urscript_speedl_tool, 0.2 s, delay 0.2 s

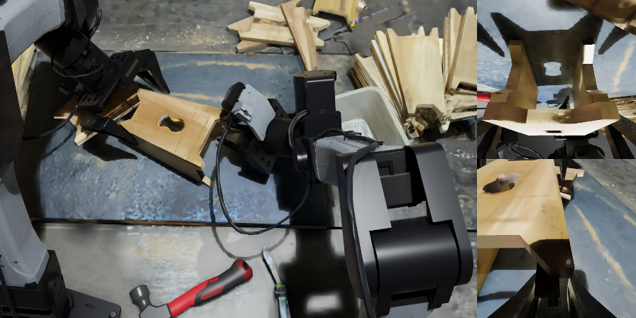R -17 784 373, -78 53 33, 39 1 92, 29. L -147 744 387, 60 74 -29, 45 -2 89, 98. Camera 832, 0 92 38, 100 0 0

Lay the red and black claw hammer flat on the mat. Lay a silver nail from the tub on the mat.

speedl(in_tool([-0.017, 0.024, -0.138, -0.23, -0.36, 0.37]), a=5) # right
rq_move(210) # right
speedl(in_tool([-0.059, -0.059, 0.012, 0.23, 0.13, 0.63]), a=5) # left
rq_move(0) # left
